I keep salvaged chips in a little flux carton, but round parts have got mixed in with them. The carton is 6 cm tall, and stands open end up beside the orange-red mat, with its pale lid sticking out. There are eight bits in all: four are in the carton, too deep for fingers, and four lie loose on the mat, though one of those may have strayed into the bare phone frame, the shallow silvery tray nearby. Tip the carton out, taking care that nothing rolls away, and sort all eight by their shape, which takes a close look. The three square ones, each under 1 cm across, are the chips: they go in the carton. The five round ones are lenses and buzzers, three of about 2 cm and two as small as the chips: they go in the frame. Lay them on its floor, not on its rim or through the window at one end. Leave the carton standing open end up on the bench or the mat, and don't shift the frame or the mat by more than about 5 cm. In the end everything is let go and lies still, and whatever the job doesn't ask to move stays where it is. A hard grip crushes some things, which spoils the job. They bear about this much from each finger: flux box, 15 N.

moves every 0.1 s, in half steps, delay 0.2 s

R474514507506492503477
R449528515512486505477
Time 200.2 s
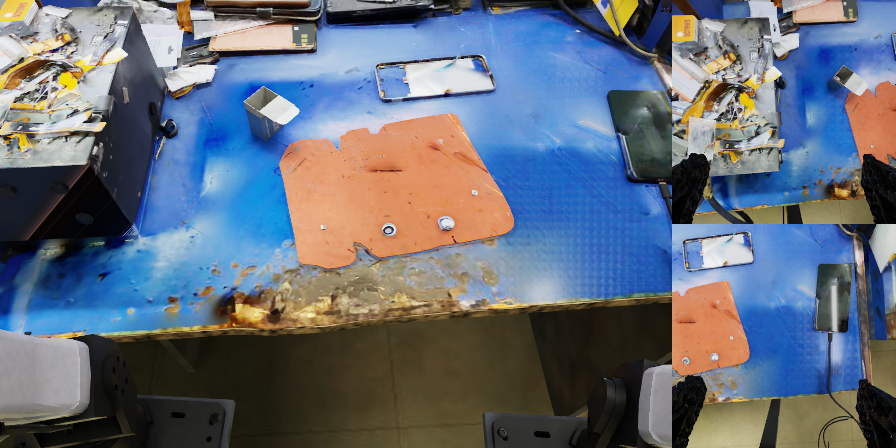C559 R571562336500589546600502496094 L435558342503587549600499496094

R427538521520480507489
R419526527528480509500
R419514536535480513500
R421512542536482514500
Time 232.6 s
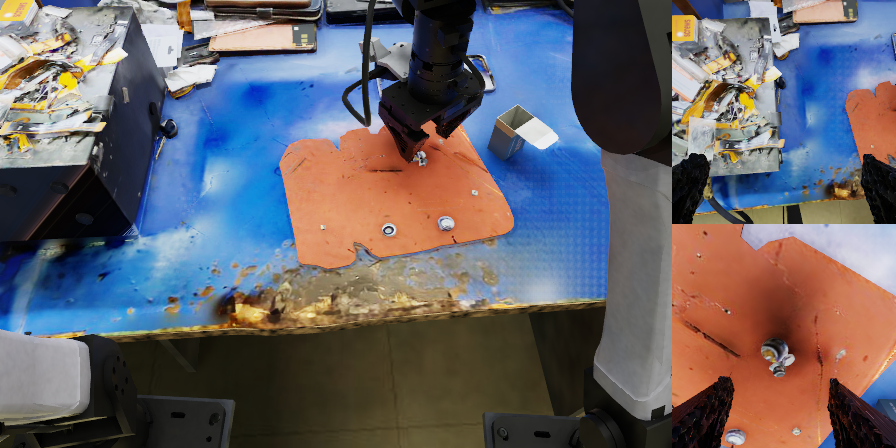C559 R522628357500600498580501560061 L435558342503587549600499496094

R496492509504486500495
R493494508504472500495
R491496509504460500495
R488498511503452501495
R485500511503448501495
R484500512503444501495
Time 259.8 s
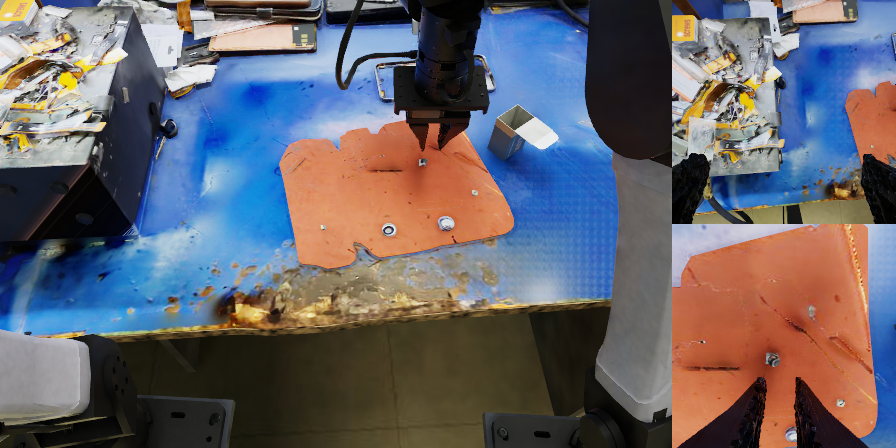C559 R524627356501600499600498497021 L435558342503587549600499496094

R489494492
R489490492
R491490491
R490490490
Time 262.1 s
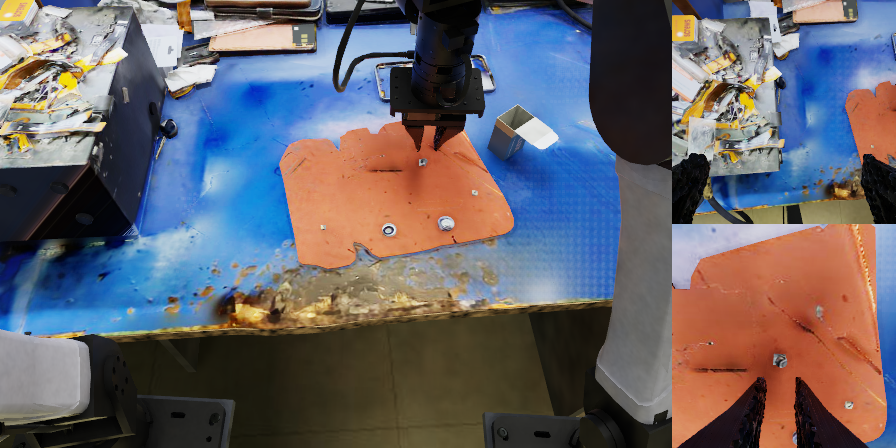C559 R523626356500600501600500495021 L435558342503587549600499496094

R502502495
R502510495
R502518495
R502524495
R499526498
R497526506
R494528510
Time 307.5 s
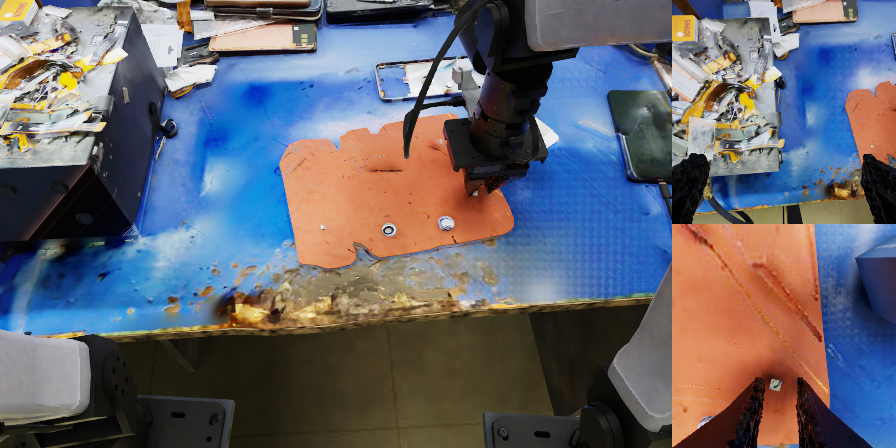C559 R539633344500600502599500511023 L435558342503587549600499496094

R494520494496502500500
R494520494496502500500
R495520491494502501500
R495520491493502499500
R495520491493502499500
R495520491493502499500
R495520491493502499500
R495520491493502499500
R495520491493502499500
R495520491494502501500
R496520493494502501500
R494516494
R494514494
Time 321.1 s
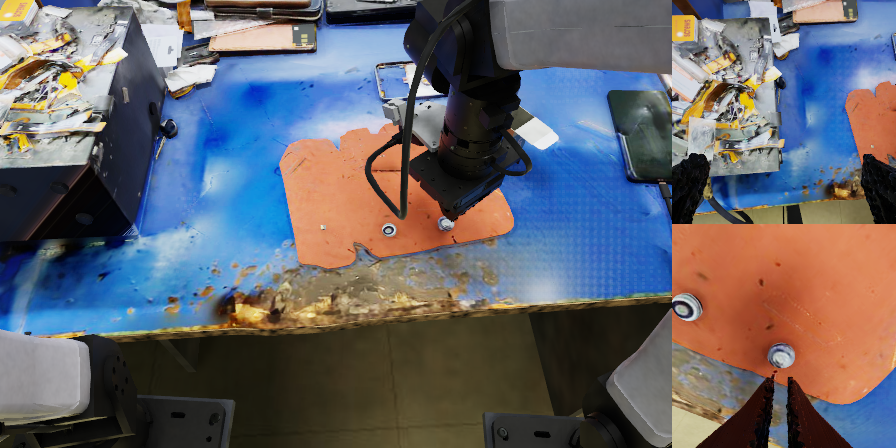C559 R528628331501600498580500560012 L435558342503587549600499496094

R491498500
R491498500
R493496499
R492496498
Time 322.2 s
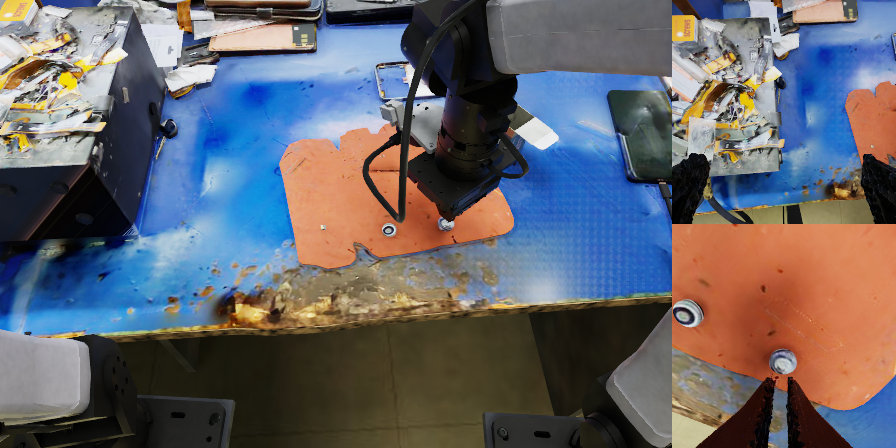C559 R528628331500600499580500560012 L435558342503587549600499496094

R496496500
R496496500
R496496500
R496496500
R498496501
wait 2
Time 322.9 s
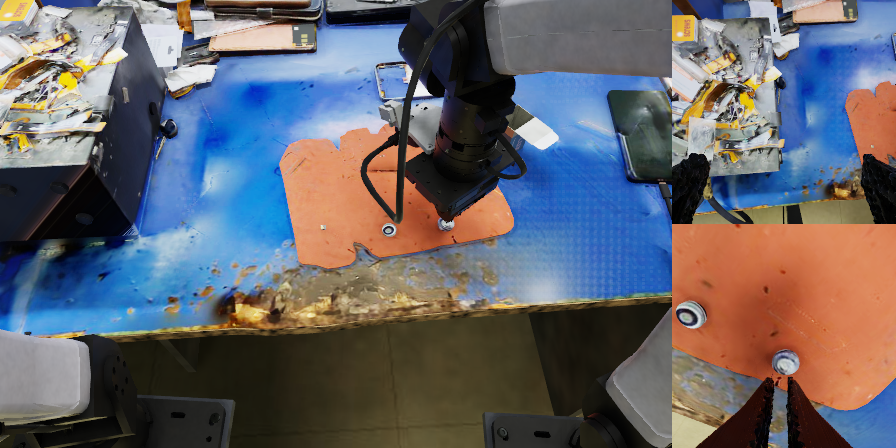C559 R527628331500600499580500559012 L435558342503587549600499496094

hold
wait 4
R501504502501500502525
R504512503501500502525
R507520501501500502513
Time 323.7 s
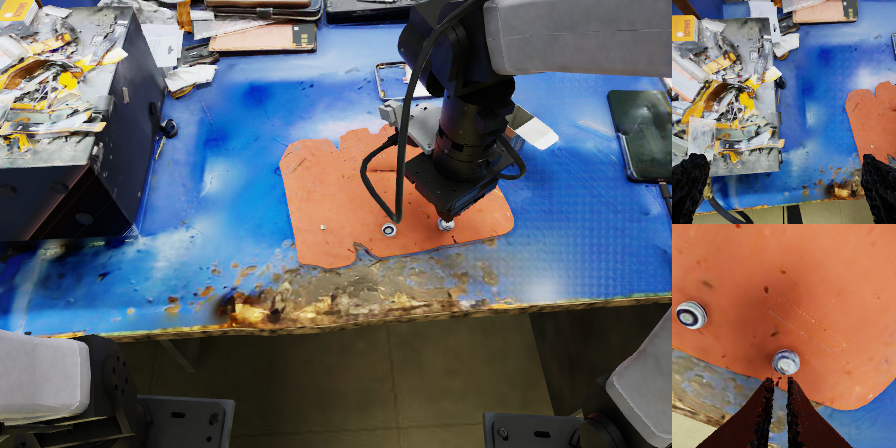C559 R527628331500600499581500559023 L435558342503587549600499496094

R506518499
R503520501
R500520504
R500524504
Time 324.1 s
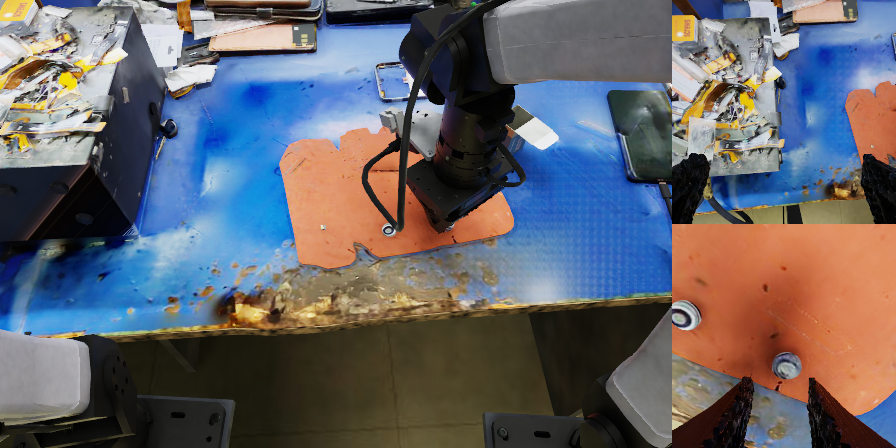C559 R527630331500600500581500559036 L435558342503587549600499496094

R501526502
R503530501
R502530499
R502528499
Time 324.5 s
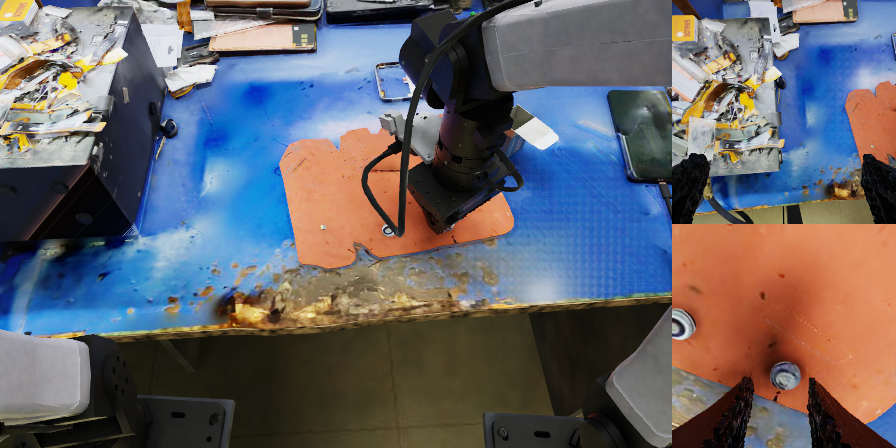C559 R527632331500600501581500559036 L435558342503587549600499496094

R503522501
R502516499
R502514499
R503514498
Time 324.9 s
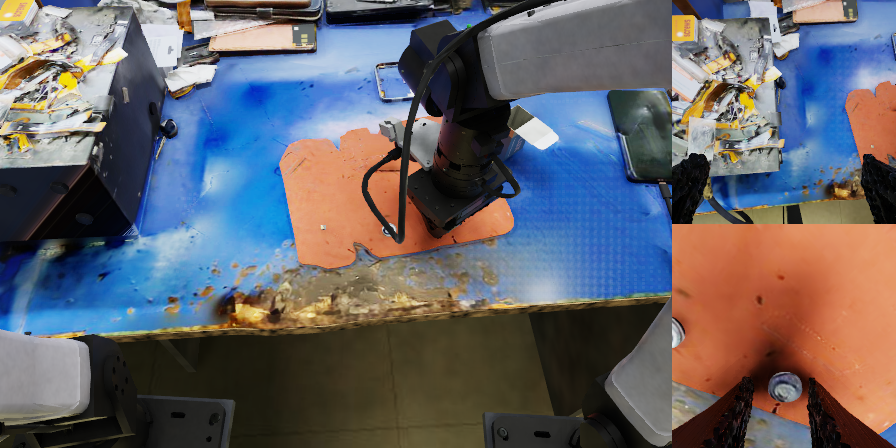C559 R527634331500600501581499559036 L435558342503587549600499496094

R503514496
R503514496
R503514496
R503514496
R503514496
R503512496
R503506496497500499495
R503500496497500499495
R503500498497500499493
R503500498497500499493
R504500500497500499493
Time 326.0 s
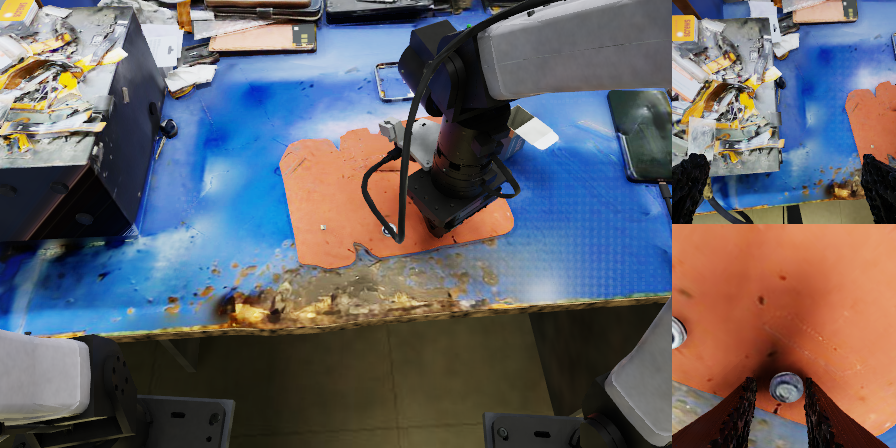C559 R527634331499600501581500559030 L435558342503587549600499496094

R504500500497500499493
R503500501497500499493
R503500501497500499493
R504500500499500498493
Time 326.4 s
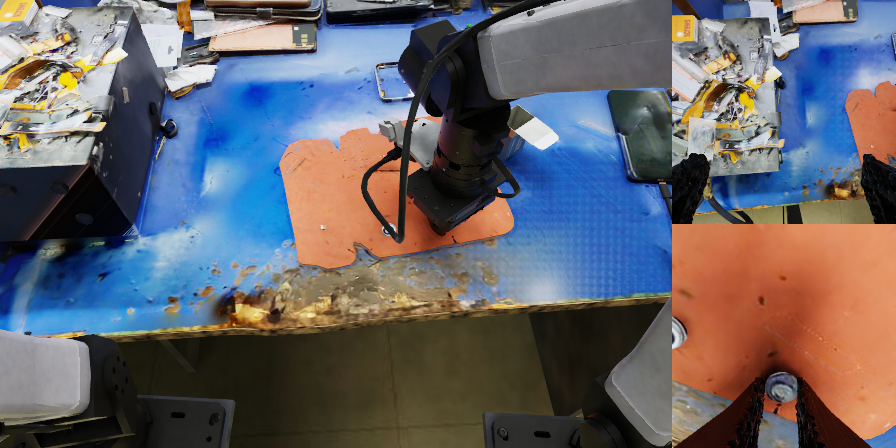C559 R527634331499600501581500559019 L435558342503587549600499496094

R504500500497500499493
R504458500497500499495
R503416501499500498495
R504378511500502500506
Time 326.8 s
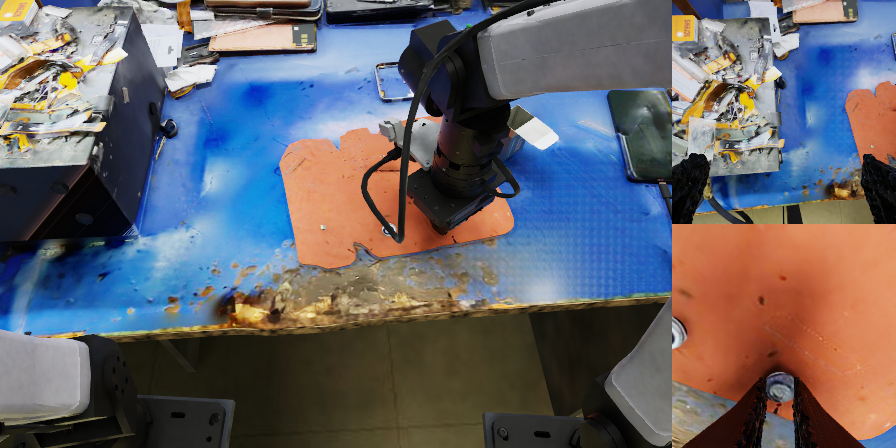C559 R527634331500600501581500559019 L435558342503587549600499496094

R509354520503506501500
R519392538503512501500
R529442548500516500500
R531480535496514497500
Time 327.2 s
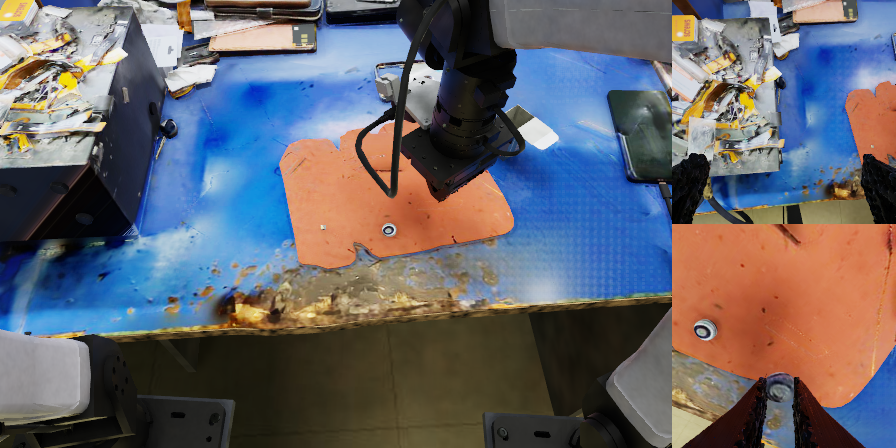C559 R525618338497600505582499557019 L435558342503587549600499496094

R527502544494514497500
R522504559497516499500
R520498581503520501500
R517492559505516502500
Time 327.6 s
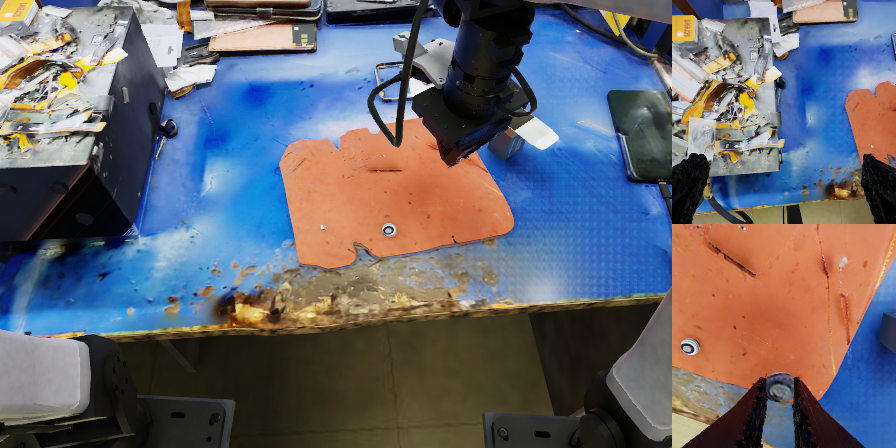C559 R529618347498600505586499551019 L435558342503587549600499496094

R515492563505518502500
R515494572508518502500
R516496594511522503500
R517498571508520502500
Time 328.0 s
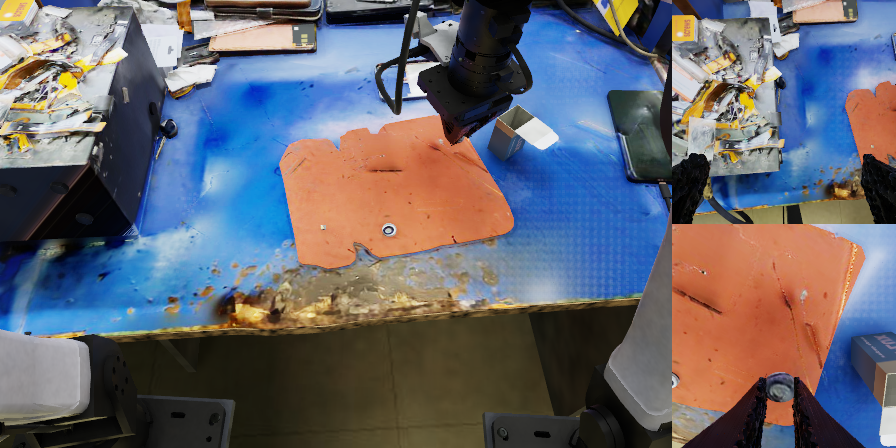C559 R531619357497600507590499544019 L435558342503587549600499496094

R515496572508520502500
R515496579511520503500
R517496596511522503500
R517498571508520502500
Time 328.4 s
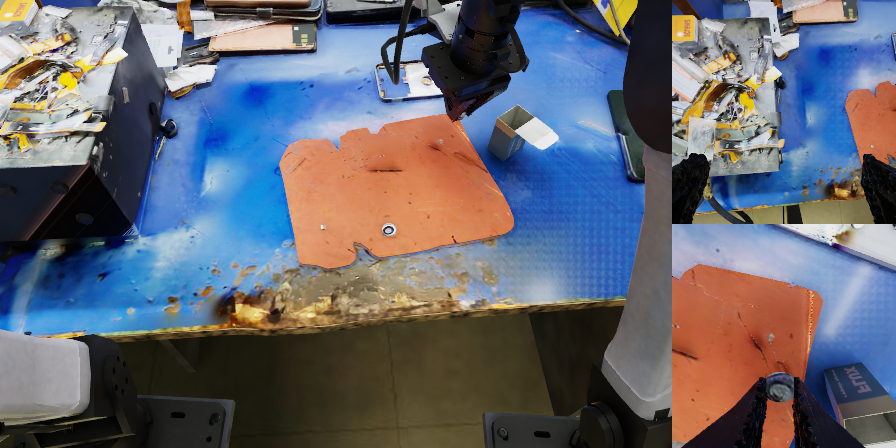C559 R533621370497599511594499535019 L435558342503587549600499496094

R519498570508520502500
R519498574508520502500
R521498594511524503500
R519500567505520502500
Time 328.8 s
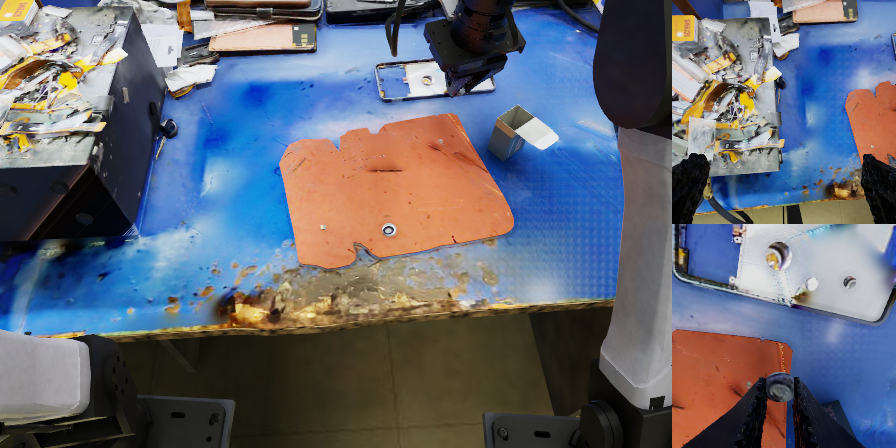C559 R534622380496599515596499528019 L435558342503587549600499496094

R523502558503520501500
R522502556501520502500
R523502565503522501500
R525506553500520500500
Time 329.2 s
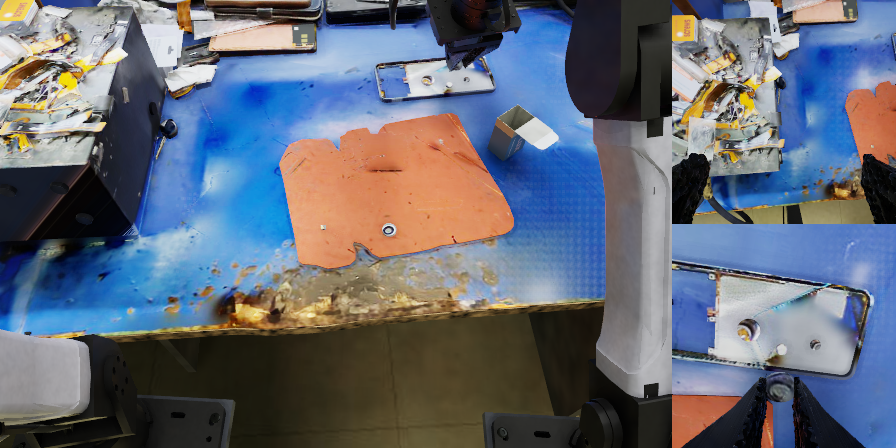C559 R536623393496598521598500520019 L435558342503587549600499496094

R522518522496516500500
R516524500493510499500
R513528490493506499500
R511530491495504498500
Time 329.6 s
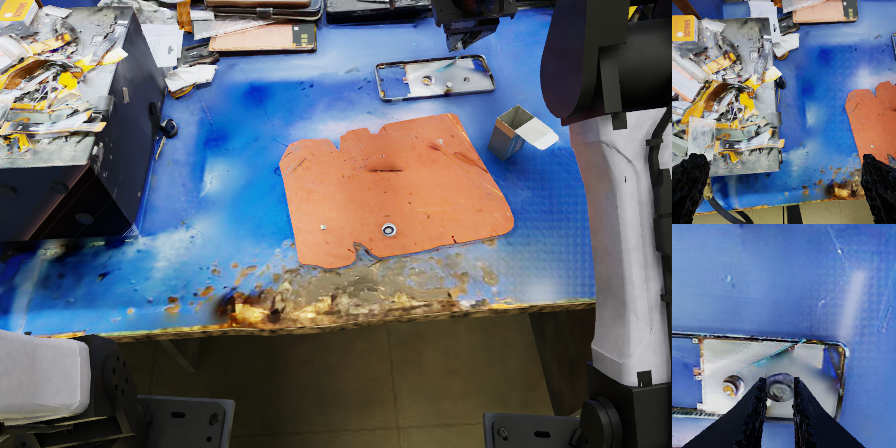C559 R537625401497597524599500513019 L435558342503587549600499496094

R513534490495504498500
R510524501
R509518509
R510514513504504500500
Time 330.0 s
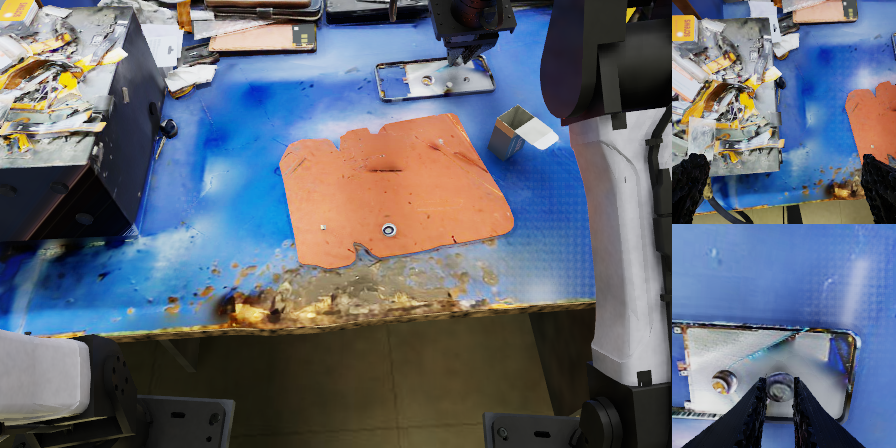C559 R538630398497598519599500513019 L435558342503587549600499496094

R509514511504504500500
R507508512504504500500
R508506509
R508502509
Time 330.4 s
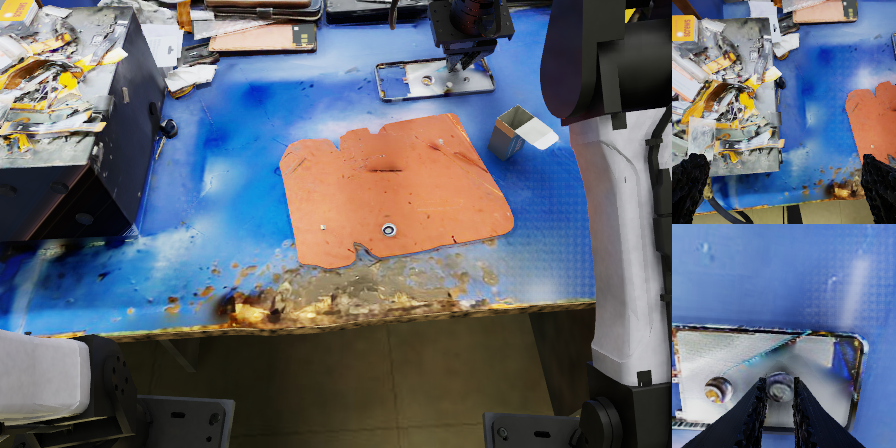C559 R538632398497598520599500513019 L435558342503587549600499496094

R509502509
R509502509
R508502507
R507502505
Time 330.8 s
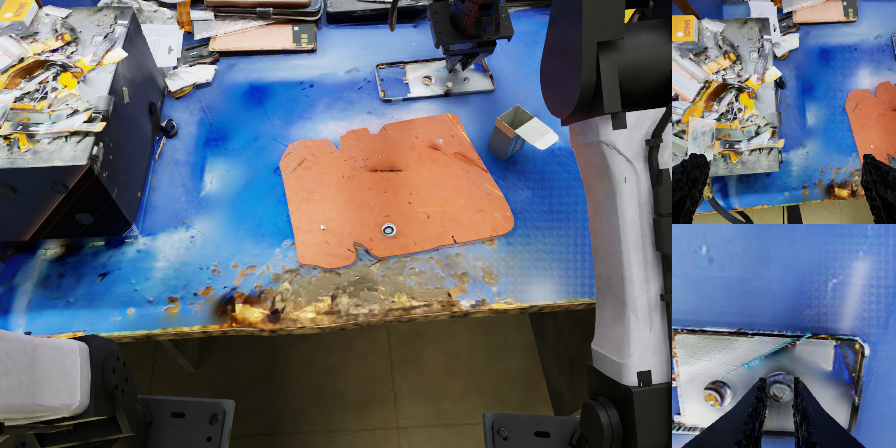C559 R538632399497598520599500512019 L435558342503587549600499496094

R507502505
R507502505
R509502504
R507502505
R507502505
R507502505
R506502503
R506502503
R506502503
R505502504
R504502503
R504502503
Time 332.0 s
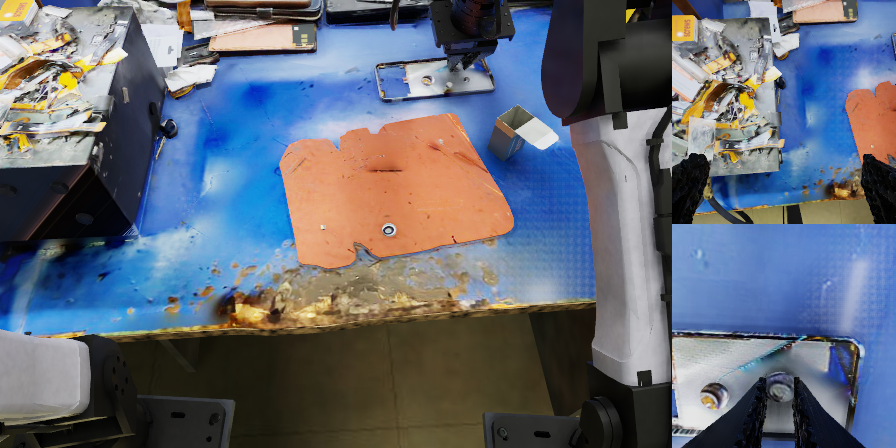C559 R538632399498598521599500511019 L435558342503587549600499496094

R504502503
R504502503
R504502503
R504502503
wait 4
R498508501
R498514501
R498512501
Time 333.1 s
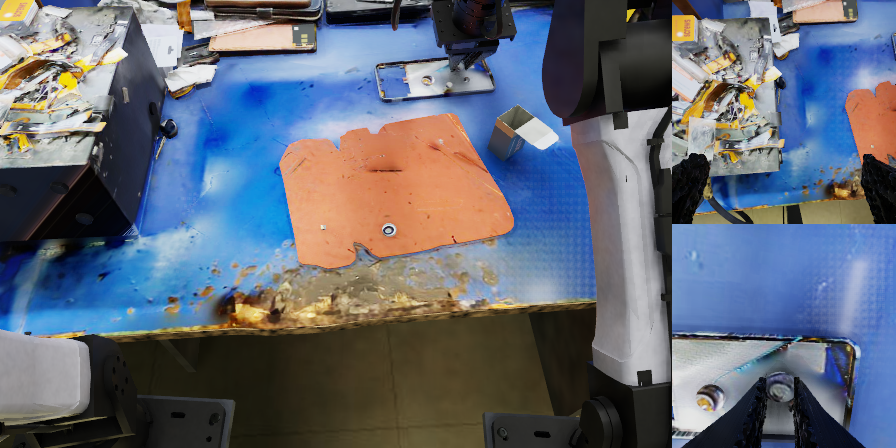C559 R539632399498598521599500511019 L435558342503587549600499496094

R499510498
R499506498
R500506496
R500504496
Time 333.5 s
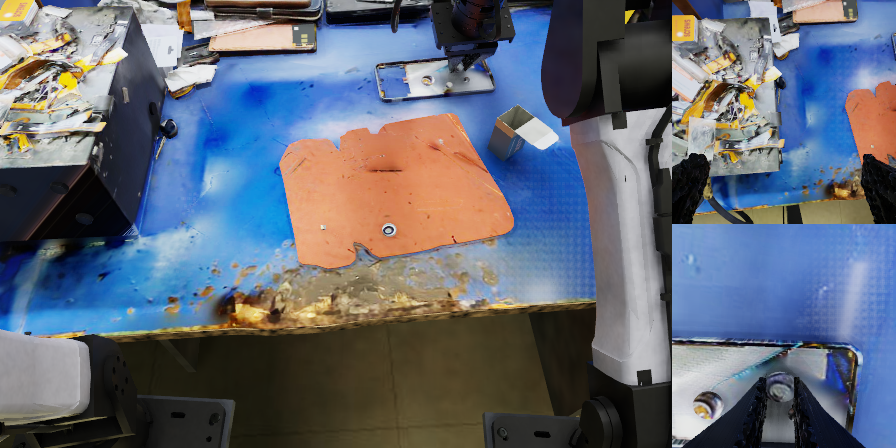C559 R539633400498598522599500511019 L435558342503587549600499496094

R500504496
R500504496
R500504496
R500504496
R500504496
R500502496
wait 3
R499500498500500500514
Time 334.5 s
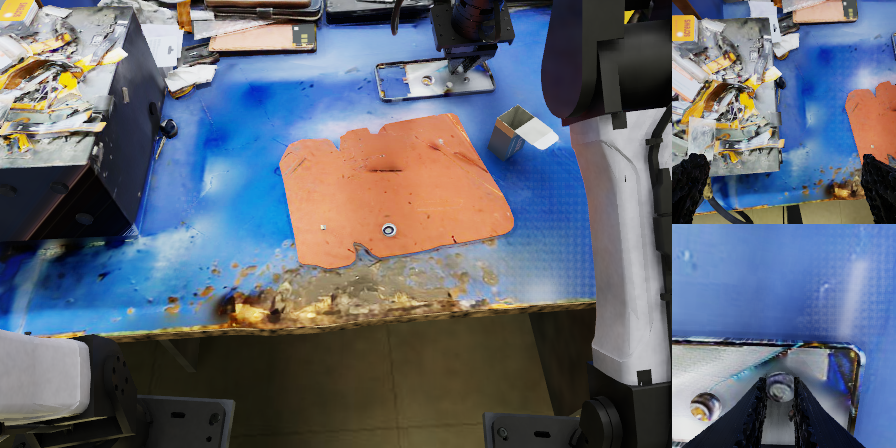C559 R539634400498598521599500511019 L435558342503587549600499496094

R499500498500500500508
hold
hold
hold
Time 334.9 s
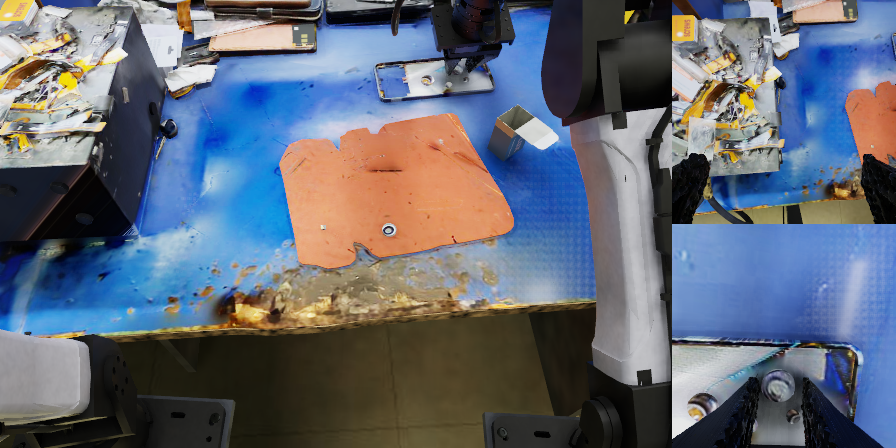C559 R539634400498598522599500511027 L435558342503587549600499496094

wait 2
R499456498
R499414498
R481414474498502501500
R463436447496502500500
R454470418487504498500
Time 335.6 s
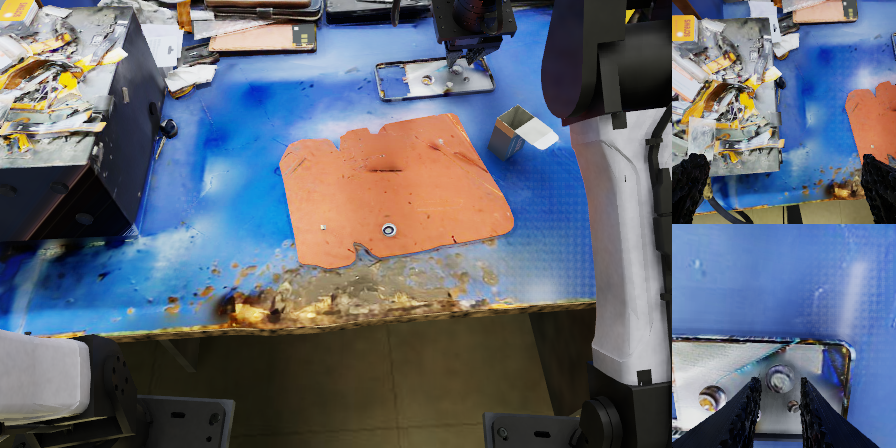C559 R539627402497597525599500510027 L435558342503587549600499496094

R441458419493502499500
R434440432501504502500
R441432439505504502500
R445432446508506502500
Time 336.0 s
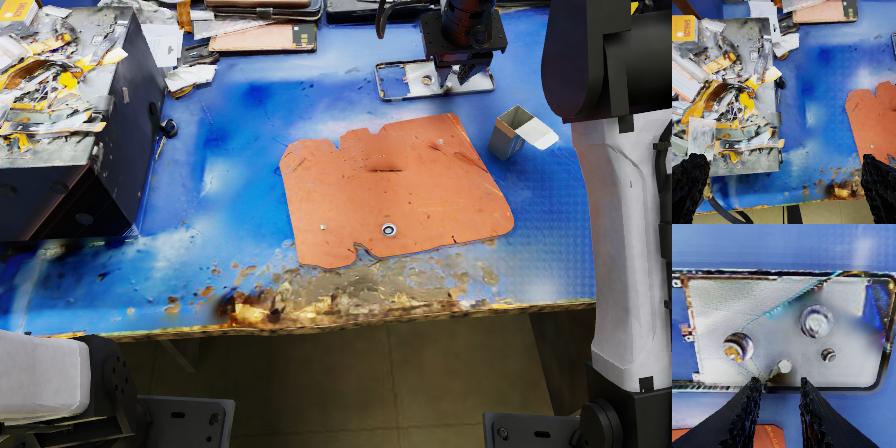C559 R532631386500599511600499509027 L435558342503587549600499496094

R445440446508508502500
R445446446508508502500
R442448445506508503500
R442448445506506503500
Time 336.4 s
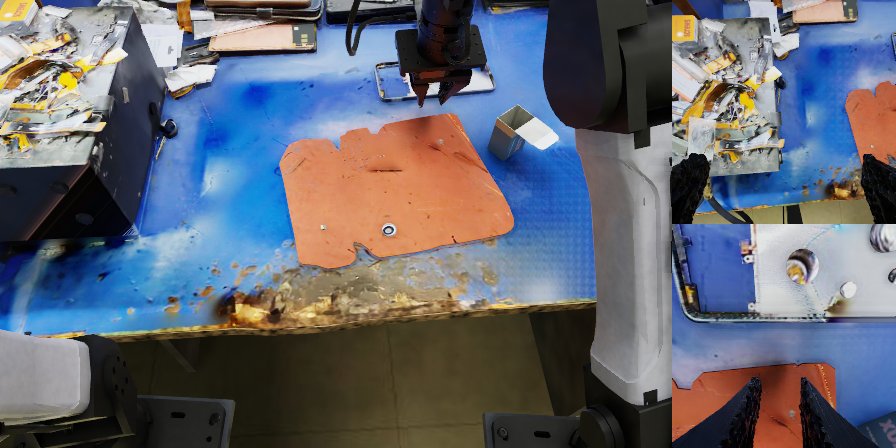C559 R523628373501600507600499506027 L435558342503587549600499496094

R443448447506506503500
R443450443506508503500
R442450438506508503500
R445452439504508503500
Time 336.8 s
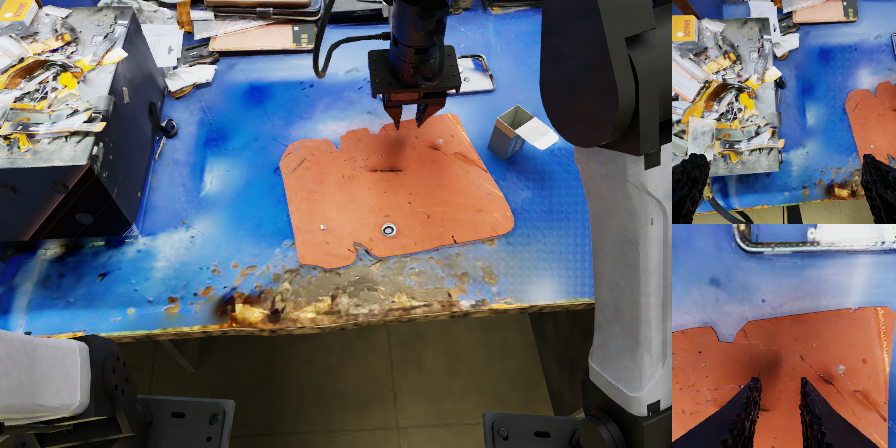C559 R515627364501600505600499505027 L435558342503587549600499496094

R445452439504508503500
R445454439504508503500
R449456434502508503500
R447456431501508502500
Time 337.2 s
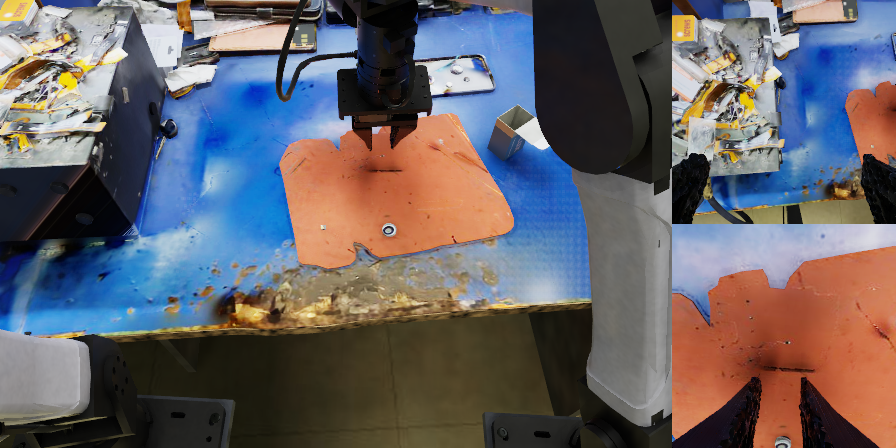C559 R506625354501600504600499503027 L435558342503587549600499496094

R448456428499508503500
R450458427497508504500
R453458421495510503500
R458458421494510501500
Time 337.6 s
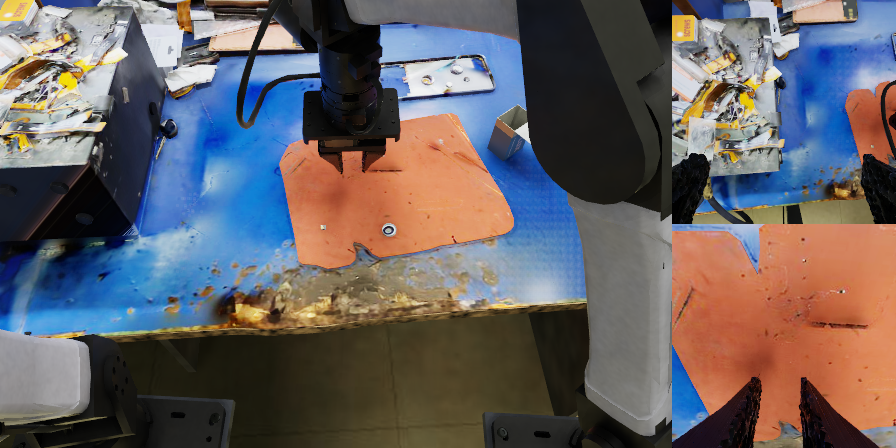C559 R497624344501600503600499501027 L435558342503587549600499496094

R461458423492508502500
R473460432492508502500
R489476451492506502500
R502488467494506501500
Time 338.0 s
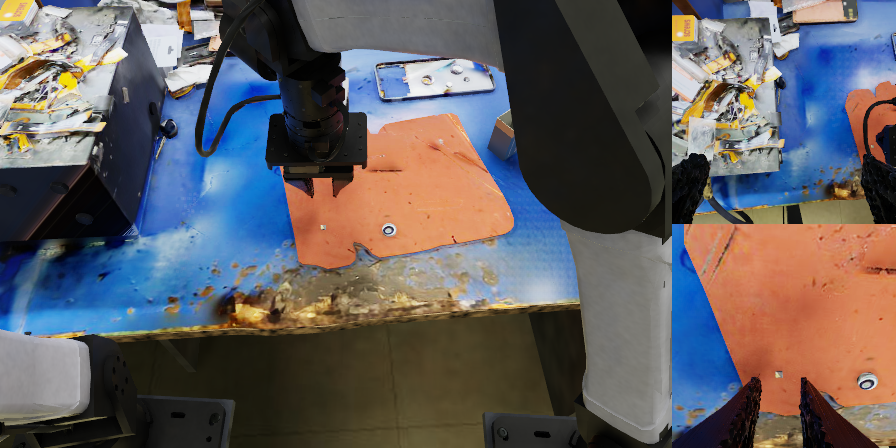C559 R489624335501600502600499498027 L435558342503587549600499496094

R505494476
R499494482
R491492491501500506500
R487492493502498508500
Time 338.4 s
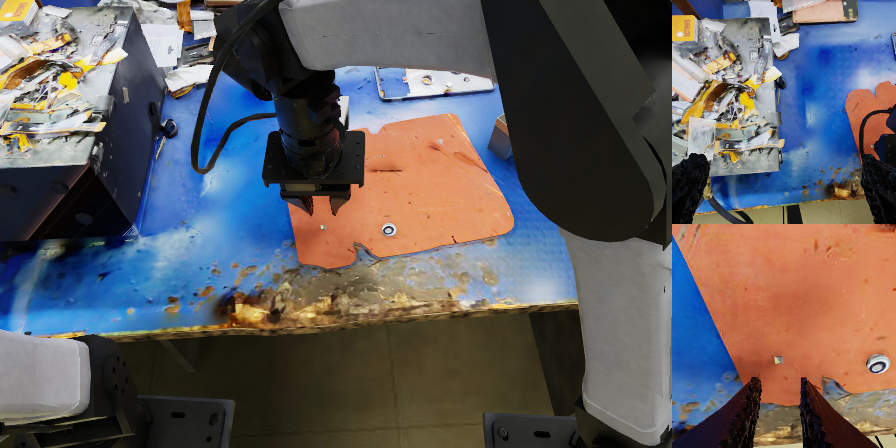C559 R491627332504600499600496495027 L435558342503587549600499496094

R486492496502498508500
R486494496502498508500
R486492496502498508500
R485488494499498507500
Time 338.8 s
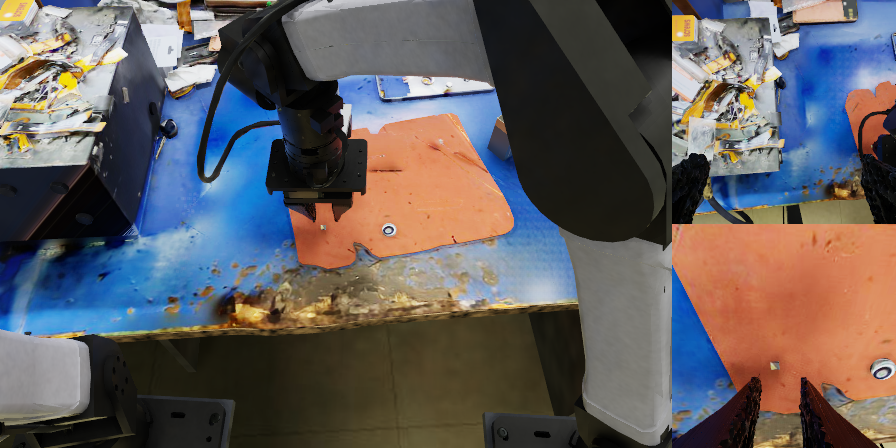C559 R491629332503600500600497495027 L435558342503587549600499496094

R487484493499498507500
R487482493499498507500
R487482493498498505500
R489482492
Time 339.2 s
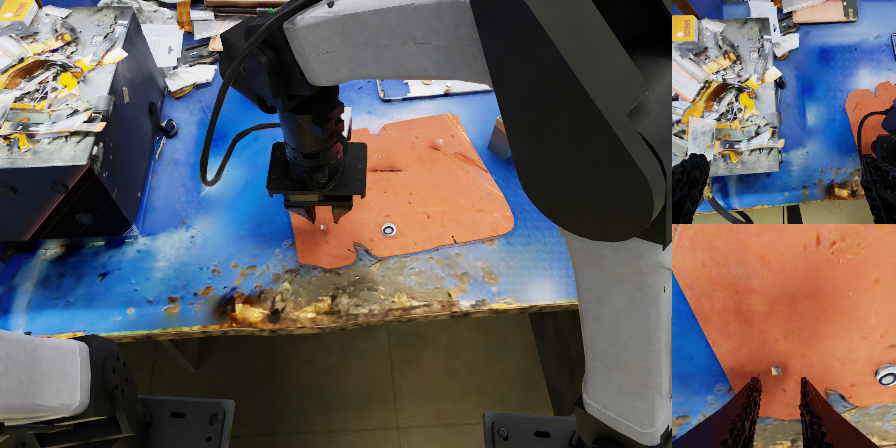C559 R491630332503600500600497495027 L435558342503587549600499496094

R489482492
R489482492
R489482492
R489482492
R490482494
R493482495
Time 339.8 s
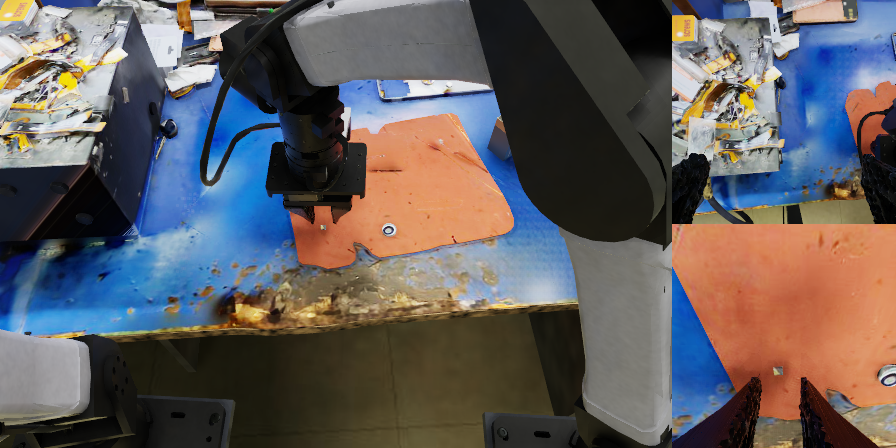C559 R491630331502600500600498495027 L435558342503587549600499496094

R495482498
R496482500
R496482500
R497482499
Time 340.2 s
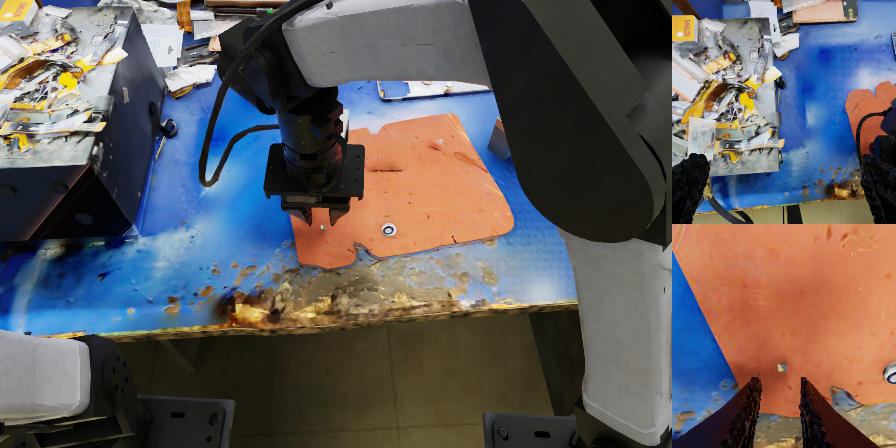C559 R490630331501600499600499496027 L435558342503587549600499496094

R497482499
R496482500
R497482499
R497482499
R497482499
R497482499
R497482499
R497482499
R498484501
R500488500
R502492499
R503496498
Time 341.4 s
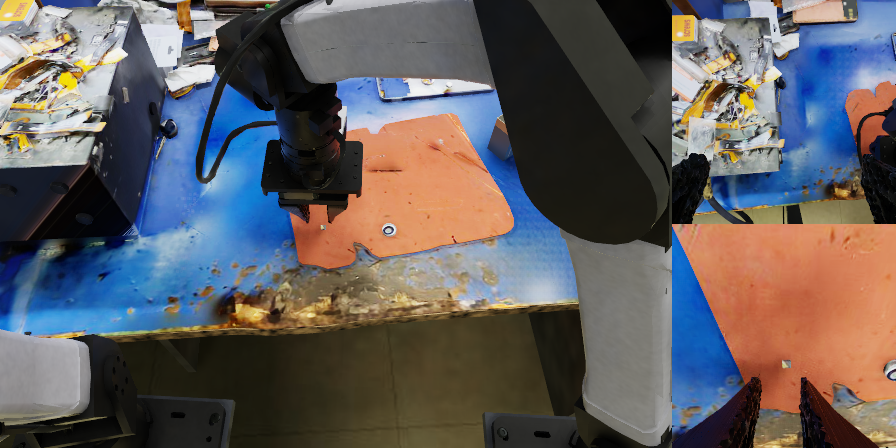C559 R489628331500600500600500496027 L435558342503587549600499496094

R503498498
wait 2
R503506498500490500500
R505512497500480500500
R507520496500470500500
R507522496500472500500
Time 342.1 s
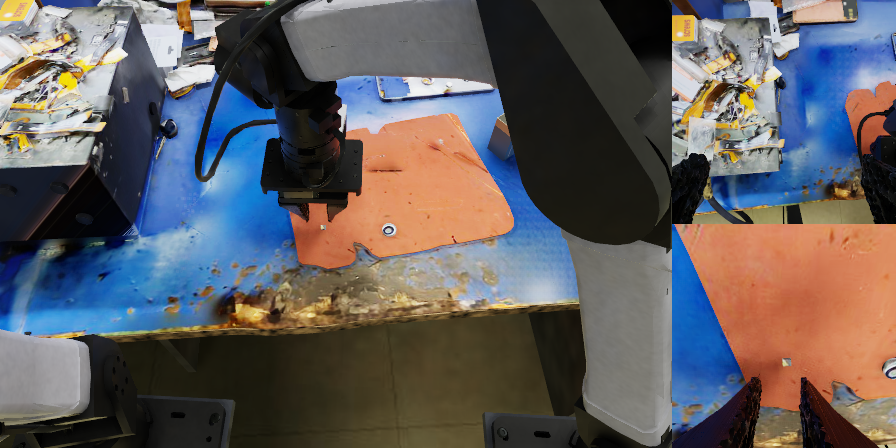C559 R489628331500600499600500497027 L435558342503587549600499496094

R505528497502480499500
R501530502504486503500
R500532504504490503500
R498534505504492503500
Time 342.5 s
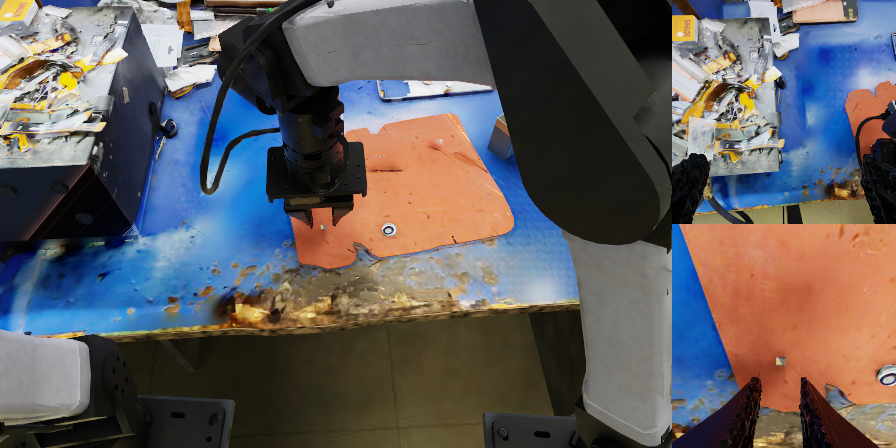C559 R490630330501600498600499506027 L435558342503587549600499496094

R497532506504494503500
R497536506504494503500
R500538504
R499534503
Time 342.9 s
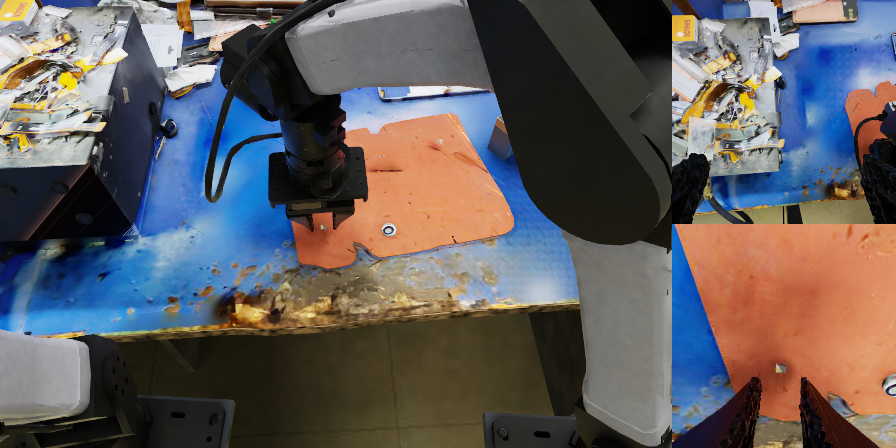C559 R490632330500600499600500507027 L435558342503587549600499496094

R499532503
R499528503
R501528502
R503528501
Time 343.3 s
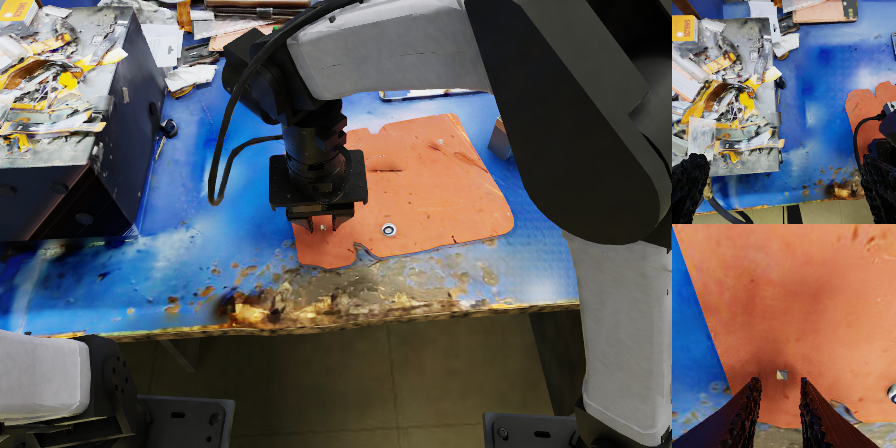C559 R490632330500600500600500507027 L435558342503587549600499496094

R503528501
R503528501
R503524501
R501520502
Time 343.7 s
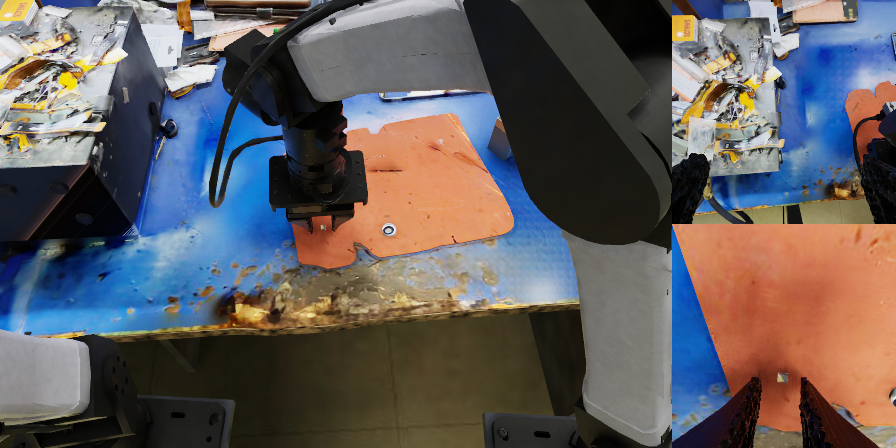C559 R490633330500600500600500508027 L435558342503587549600499496094

R501518502
R502518499
R503518498
R503518498
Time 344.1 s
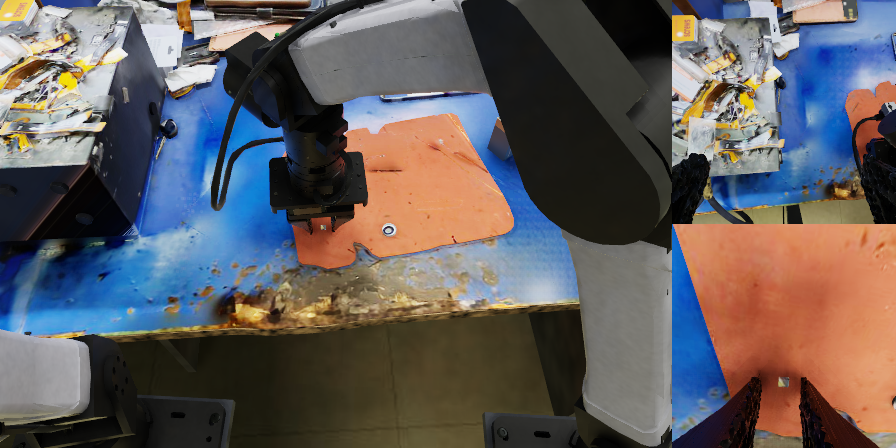C559 R490634331499600501600501509027 L435558342503587549600499496094

R503518498
R503518498
R503518498
R503518498
R503516498
R503514498
R503512498
R502512499
R502512499
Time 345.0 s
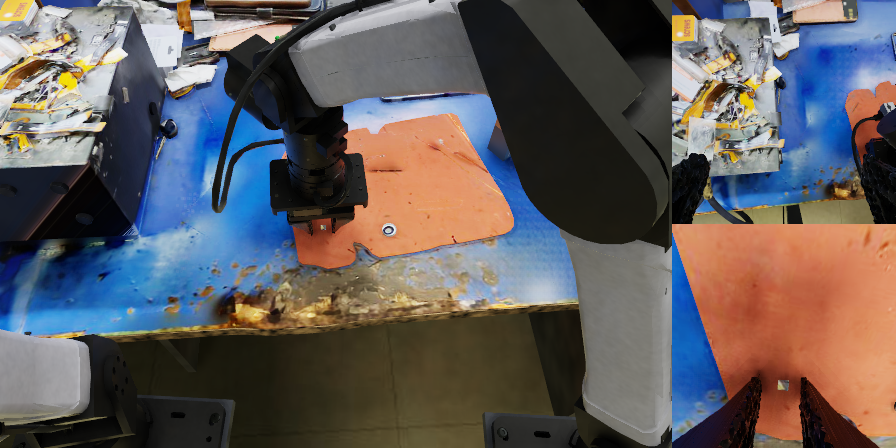C559 R490634331499600501600501509027 L435558342503587549600499496094

R503512498
R503512498
R503512498
R503506498498500497495
R503500498498500497495
R502500499496500497493
R500500500497500499493
R500500500497500499493
R500500500497500499493
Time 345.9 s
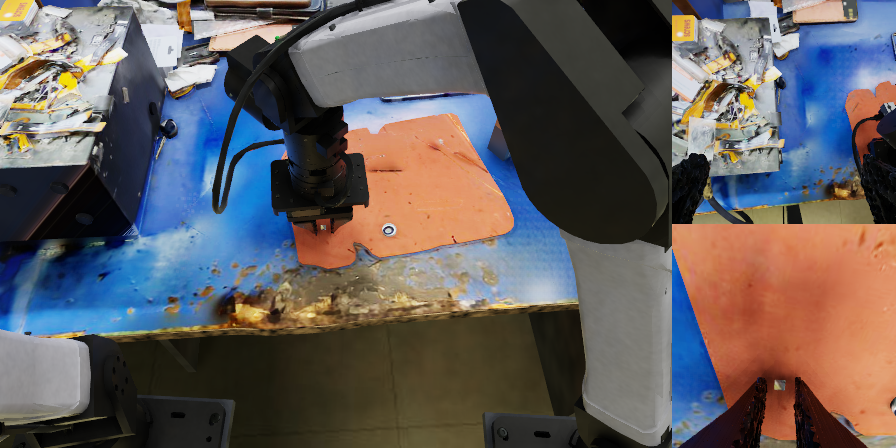C559 R490634331500600501600500510017 L435558342503587549600499496094

R500500500497500499494
R500500500497500499495
R500500500497502499495
R500500500497502499495
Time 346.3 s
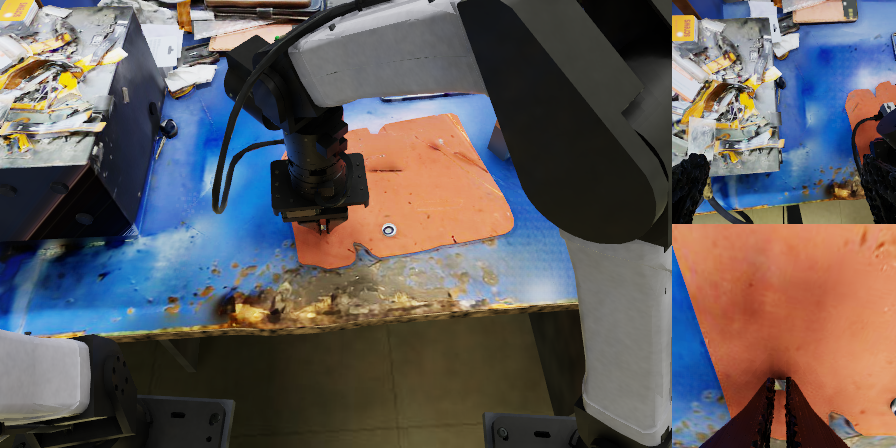C559 R490634331500600501599500510007 L435558342503587549600499496094

R500500500499502498495
hold
R510452506499498498500
R519406510497496499506
R544400521497490499500
